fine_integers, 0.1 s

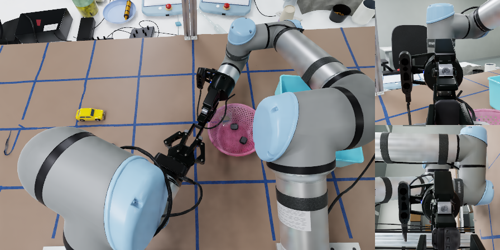R 463 -27 185, -87 49 0, 0 -1 -100, 46. L 437 -13 188, 87 -49 -1, -49 -87 0, 25. Camera 167 -10 806, 42 4 -91, -2 -100 -5
46320,-2733,18513,-14154,-8194,8259,4582,43735,-1270,18768,19462,-5120,19277,2499

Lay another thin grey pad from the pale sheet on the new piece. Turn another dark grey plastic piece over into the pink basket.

46318,-2736,18722,-14145,-8215,8223,4629,43733,-1290,18763,19455,-5113,19286,0
